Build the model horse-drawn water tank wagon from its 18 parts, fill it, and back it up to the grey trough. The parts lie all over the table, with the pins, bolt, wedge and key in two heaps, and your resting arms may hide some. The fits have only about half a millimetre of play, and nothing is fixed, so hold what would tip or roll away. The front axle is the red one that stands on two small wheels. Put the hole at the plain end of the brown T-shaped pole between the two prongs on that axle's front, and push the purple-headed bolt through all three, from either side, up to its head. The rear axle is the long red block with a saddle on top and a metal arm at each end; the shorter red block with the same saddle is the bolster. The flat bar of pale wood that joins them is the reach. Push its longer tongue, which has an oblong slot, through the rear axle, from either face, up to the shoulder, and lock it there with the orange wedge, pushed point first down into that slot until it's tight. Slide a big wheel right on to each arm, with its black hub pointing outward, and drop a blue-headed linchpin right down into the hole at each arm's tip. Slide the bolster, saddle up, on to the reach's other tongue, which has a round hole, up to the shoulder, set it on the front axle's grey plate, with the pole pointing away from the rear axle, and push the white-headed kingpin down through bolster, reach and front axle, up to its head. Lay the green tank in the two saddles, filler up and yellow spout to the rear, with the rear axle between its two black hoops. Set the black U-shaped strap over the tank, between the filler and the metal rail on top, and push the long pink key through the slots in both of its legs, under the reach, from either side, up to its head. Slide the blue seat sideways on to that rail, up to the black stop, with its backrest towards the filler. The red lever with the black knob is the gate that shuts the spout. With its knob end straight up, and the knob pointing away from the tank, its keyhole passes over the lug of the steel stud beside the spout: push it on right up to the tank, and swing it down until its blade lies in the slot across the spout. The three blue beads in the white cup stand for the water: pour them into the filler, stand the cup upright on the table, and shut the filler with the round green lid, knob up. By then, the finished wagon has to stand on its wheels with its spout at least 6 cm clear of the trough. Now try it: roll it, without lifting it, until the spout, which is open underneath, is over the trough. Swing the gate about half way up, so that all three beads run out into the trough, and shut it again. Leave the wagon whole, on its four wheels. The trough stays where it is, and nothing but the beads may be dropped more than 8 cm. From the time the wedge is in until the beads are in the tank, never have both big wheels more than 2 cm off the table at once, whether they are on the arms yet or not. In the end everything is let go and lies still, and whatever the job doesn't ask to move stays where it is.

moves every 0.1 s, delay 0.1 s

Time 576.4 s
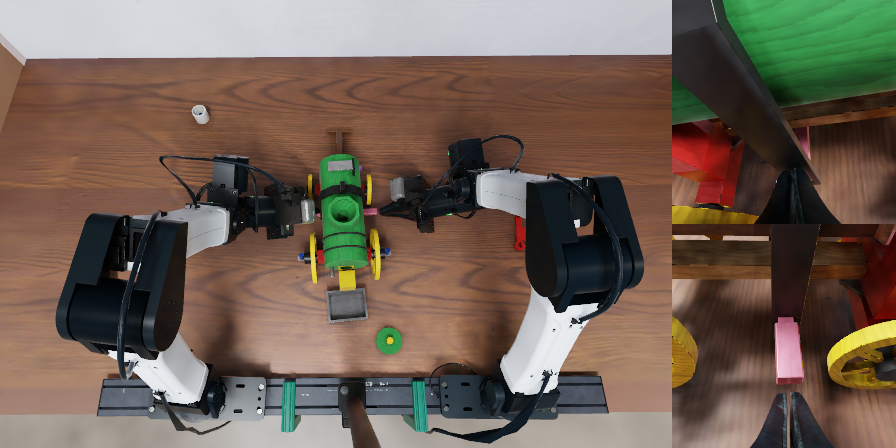C571 R521690326412548498497500600000 L486682326583551524510529405000

R497500501
R495500500
R494500499
R495499499
R496499499
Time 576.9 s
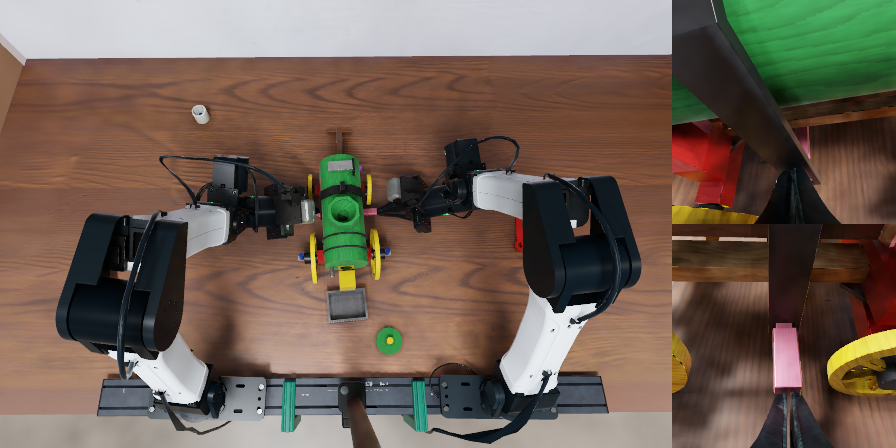C571 R519690326412548498497500600000 L486682326583551524510529405000

R497498500
R498497501
R498497500
R498497500
R498496500
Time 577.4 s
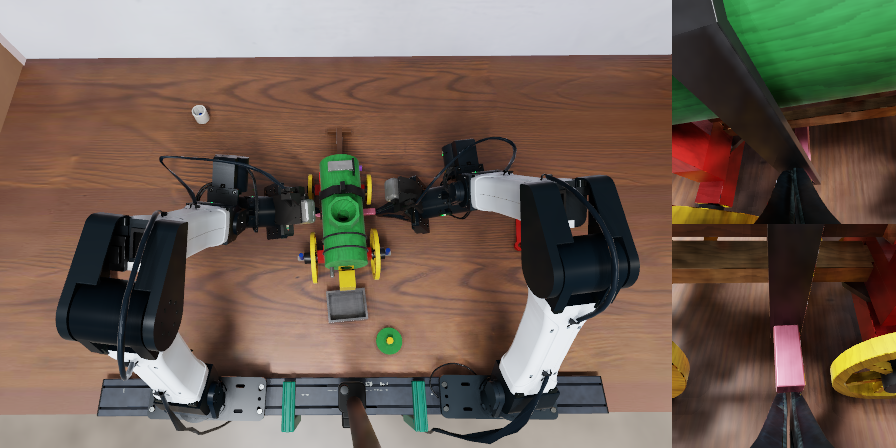C571 R518691326413549498498500600000 L486682326583551524510529405000

R498496500
R498496500
R498496500
R498496500
R498496500
R498496500
R499496500
R499496500
R499497500
R499497500
R504497501
R510498502
R516496503
R519494506
R521493511505501501500
R519492514506501501500
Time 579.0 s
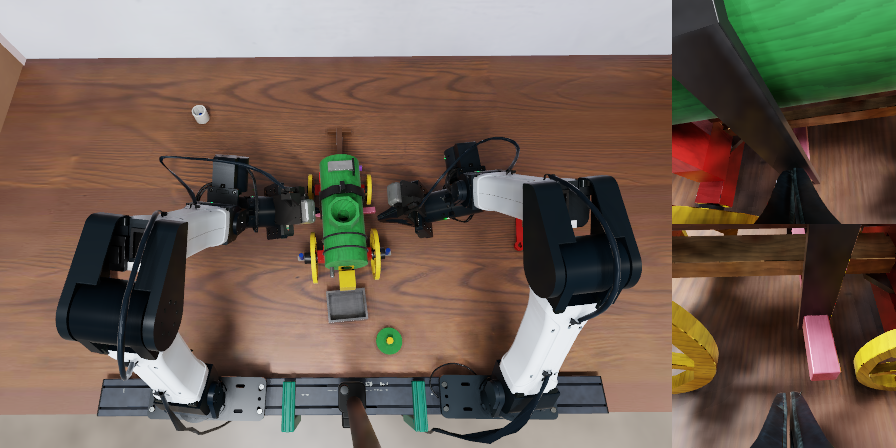C571 R521691323413549495496504600000 L486682326583551524510529405000

R516493513505501500500
R515493513505501500500
R516493512504501500500
R517493512504502500500
R517494513505502501500
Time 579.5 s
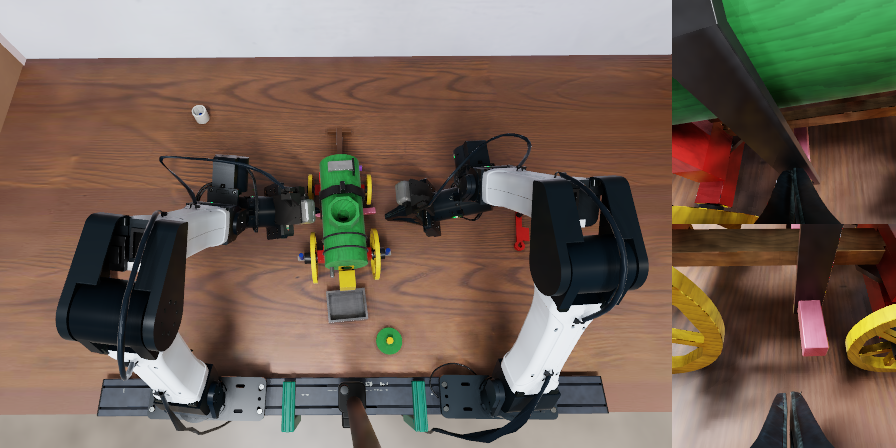C571 R524690323413549495496503600000 L486682326583551524510529405000

R514495512504502501500
R511495512504501500500
R509495511503501500500
R509496511503502500500
R509497511503502500500
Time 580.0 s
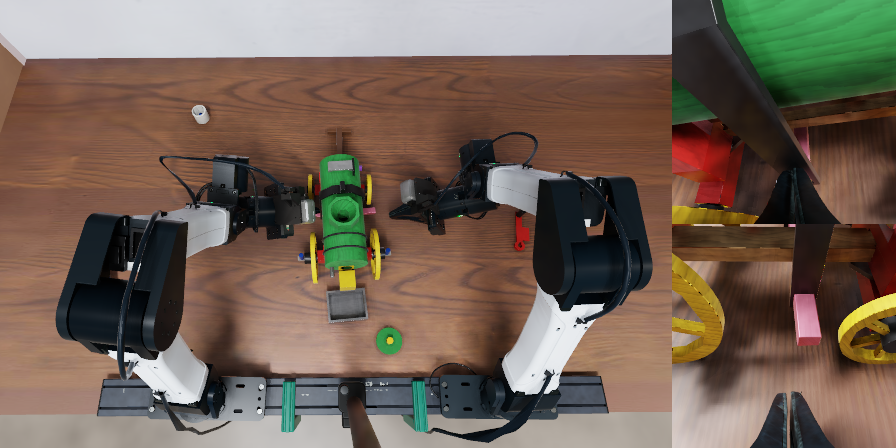C571 R526689324413549495495501600000 L486682326583551524510529405000

R509497510502502500500
R507498509
R504500505
R502502501
R501502499
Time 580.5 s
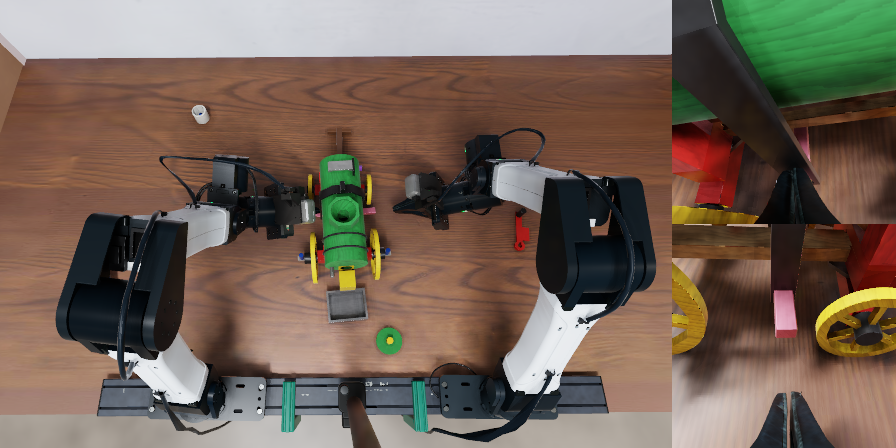C571 R527688327413549498497498600000 L486682326583551524510529405000

R500502499
R500502500
R500502500
R500502500
R500503499
R500503499
R500503499
R500503499
R500502499
hold
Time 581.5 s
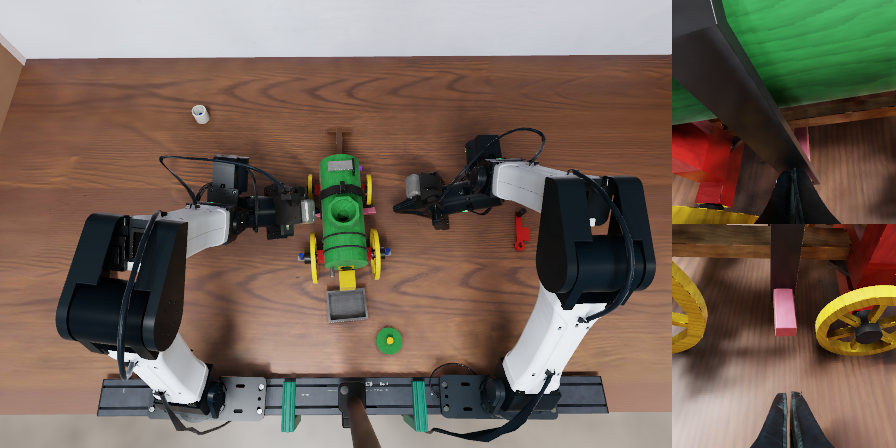C571 R528688327413549498497499600000 L486682326583551524510529405000

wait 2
L498500501
L495500501500499500500
L494500501
L493500501
L493500500
L492500500
L490500501
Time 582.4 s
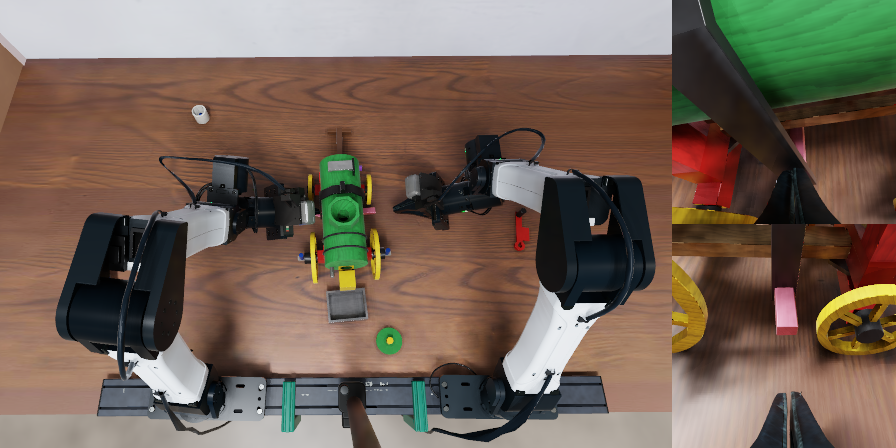C571 R528688327413549498497499600000 L486682326583551523509529405000

L489499501
L484497501
L479495501
L477492502
L479488505505500500500
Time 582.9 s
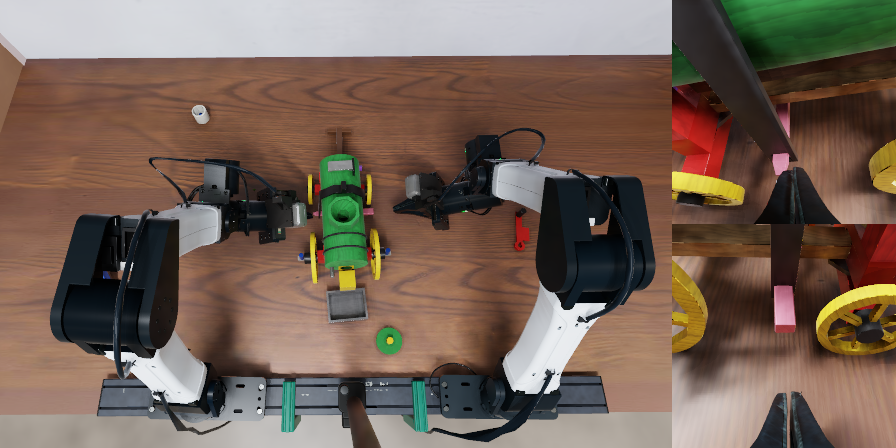C571 R528688327413549498497499600000 L480684323583552521510524403000

L483485507506500500500
L485484510507500500500
L487483511507500500500
L489485511507500500500
L489485511507500500500
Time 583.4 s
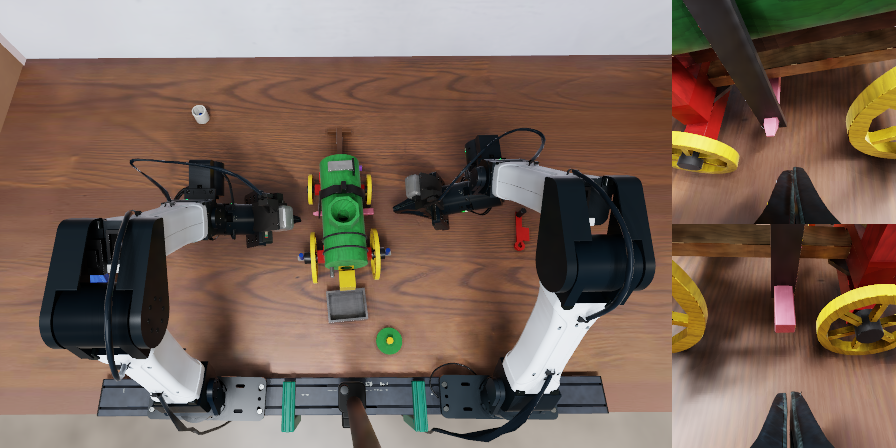C571 R528688327413549498497499600000 L476683322583552521509524403000

L488485510506499500500
L487485511506499500500
L490486511506499500500
L493487511506499500500
L494488510505499500500
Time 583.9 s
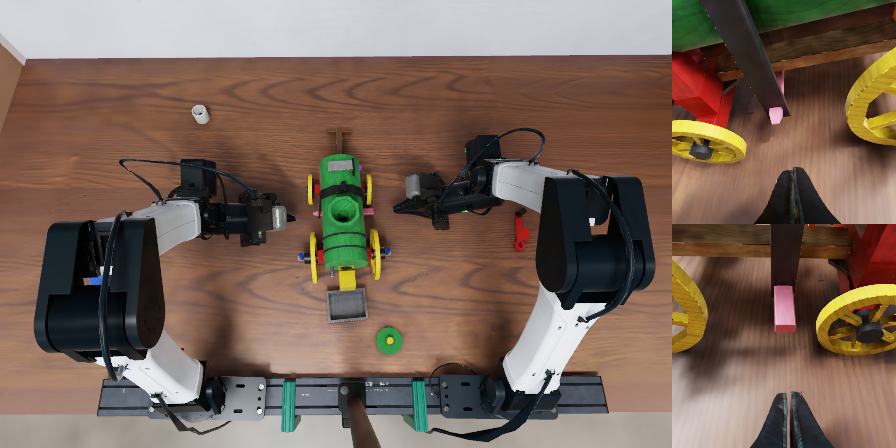C571 R528688327413549498497499600000 L474682322583552522509526404000

L495488509504499500500
L495489510504499500500
L494488510504499500500
L495490508503499500500
L497494505
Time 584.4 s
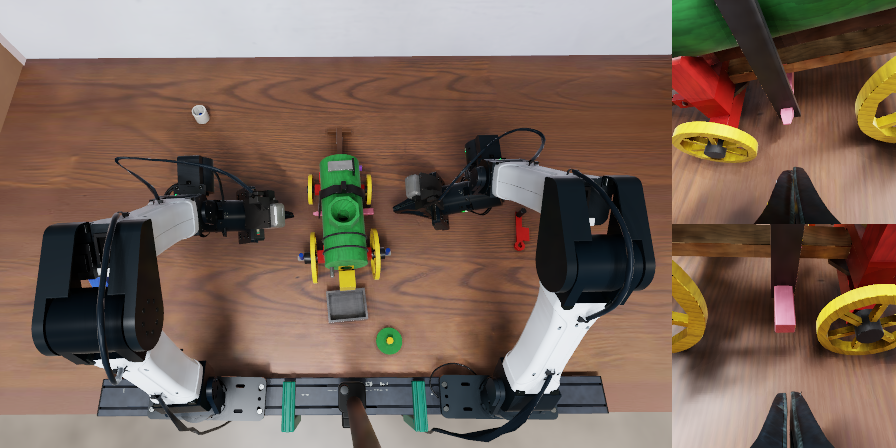C571 R528688327413549498497499600000 L473679324583551524510529405000

L499498502
hold
hold
R496500514
R492500529
